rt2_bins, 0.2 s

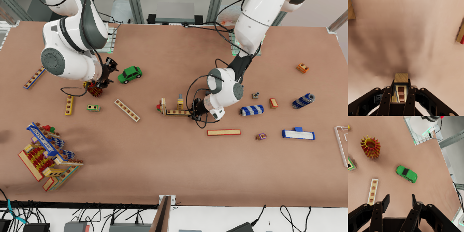R 403 -272 249, -45 10 -89, -76 47 44, 57. L 511 118 21, -2 -48 -88, 100 -4 0, 32. Camera 839 24 935, -32 0 -95, -1 100 0

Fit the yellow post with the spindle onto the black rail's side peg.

0 128 128 128 128 128 128 89 129 127 129 128 128 128 86
